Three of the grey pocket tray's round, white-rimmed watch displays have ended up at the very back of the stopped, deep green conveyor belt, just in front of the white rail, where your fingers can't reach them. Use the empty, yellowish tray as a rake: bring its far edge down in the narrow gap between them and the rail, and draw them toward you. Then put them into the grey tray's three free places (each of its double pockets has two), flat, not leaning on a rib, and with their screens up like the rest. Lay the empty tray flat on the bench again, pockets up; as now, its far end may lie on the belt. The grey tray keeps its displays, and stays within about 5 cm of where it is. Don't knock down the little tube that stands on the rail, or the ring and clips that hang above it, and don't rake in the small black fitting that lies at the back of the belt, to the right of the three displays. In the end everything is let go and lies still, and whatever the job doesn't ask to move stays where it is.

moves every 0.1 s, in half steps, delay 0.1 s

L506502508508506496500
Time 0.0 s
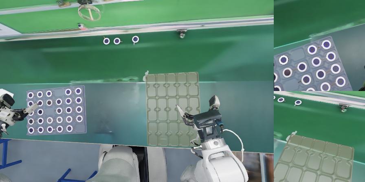C580 R529640255472529592596502528126e542687154 L362631254520561577597500474126e318640148

L510506519515514493500
L513512524519518488500
L512512527522518486500e517546481
L512514527524518487500e517542483
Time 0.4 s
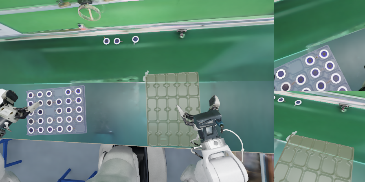C580 R529640255472529592596502528126e542687154 L364632257532550581593499464126e321647147

L510516527522520486500
L512516527522520486500
L511516529522518486500
L507514515512512491500
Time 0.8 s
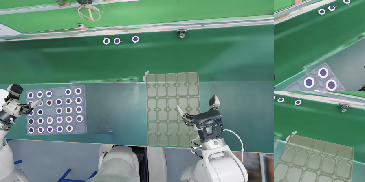C580 R529640255472529592596502528126e542687154 L367633263547532582587499450126e325655146

L505512515509510493500
L507506515513512494500
L507510517511510493500
L504506512508506494500
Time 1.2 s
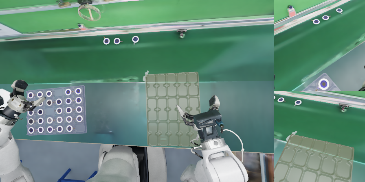C580 R529640255472529592596502528126e542687154 L368635266556522580582499443126e328659146

L505506510508506494500
L507506511508508494500
L506506513508510494500
L506504513510510495500
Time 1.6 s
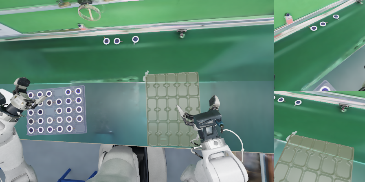C580 R529640255472529592596502528126e542687154 L370636268561515578579500439126e330661148

L503504510506504496500
L502504505
hold
hold
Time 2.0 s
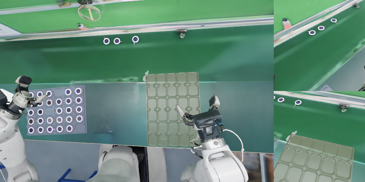C580 R529640255472529592596502528126e542687154 L370637269563511577577501436126e331662150

hold
R496498499e503498499
R488496498501496498500e513492498
R472490496499490496500e527484495
R458490494498486493500e543474492
R446490491499482491500e553464489
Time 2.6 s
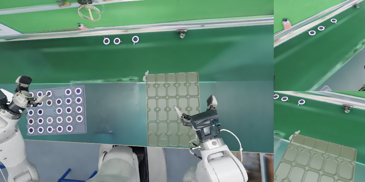C580 R525639255469529590595501533126e546685153 L370637269563511577577500436126e331663150

R435498486495478490500e560454485
R429508479489476490500e567442484
R425520473484476490500e572430483
R424536469481476489500e571420480
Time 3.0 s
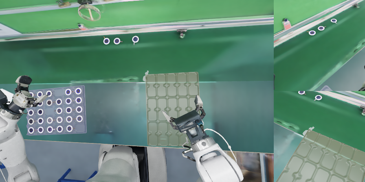C580 R511638251456535583588498547126e558675150 L370637269563511577577500436126e331663150

R427554461474478489500e569408480
R438568453468482489500e565396478
R451582447464486487500e556386480
R465592443460492486500e546380483
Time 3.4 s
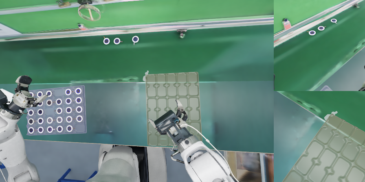C580 R498648243448552567580504559126e571656146 L370637269563511577577500436126e331663150

R482600436456498487500e535374485
R502602433453506483500e524370487
R521602433454512481500e512368491
R533598431454516481500e498372495
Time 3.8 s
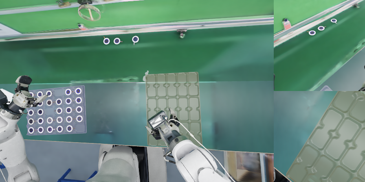C580 R495667231454574548582514556126e578631143 L370637269563511577577500436126e331663150

R554594426454526481500e489358490
R575582431460530475500e477366492
R574568435464530477500e469390498
R579556439468530476500e463400502
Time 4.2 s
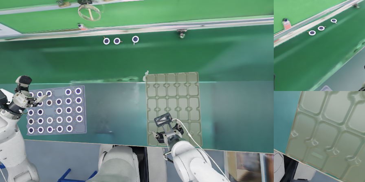C580 R505684217471591530592518535126e575607142 L370637269563511577577500436126e331663150

R578544443473530475500e461412501
R574534448478528477500e461424503
R565524453482524479500e463438502
R556516461485520482500e470452502
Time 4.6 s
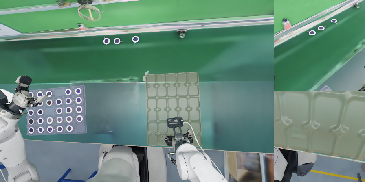C580 R520692207490598517599508513126e568590142 L370637269563511577577500436126e331663150

R542510472489514488500e476466502
R525506483494508492500e485478501
R512504491e494490500
R502502494
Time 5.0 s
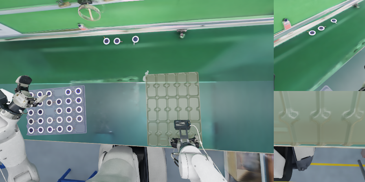C580 R527694203499599512600500504126e564584143 L370637269563511577577500436126e331663150

hold
hold
hold
hold
R501518496502500501460
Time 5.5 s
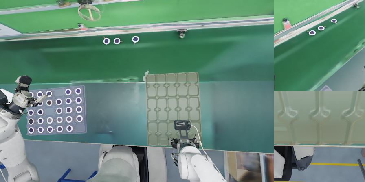C580 R527694202500599512600500504126e564584143 L370637269563511577577500436126e331663150

R500538494502500501460
R497548484499502502460
R497546484499500502460
R498538487500500500460
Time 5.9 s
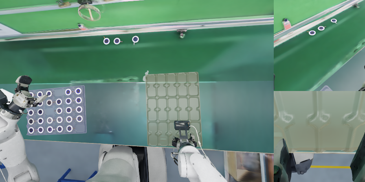C580 R527700201500599514600500503078e565586145 L370637269563511577577500436126e331663150

R496530486500500500460
R496524486499500502472
R498520489497500501485
R498514493497500501495
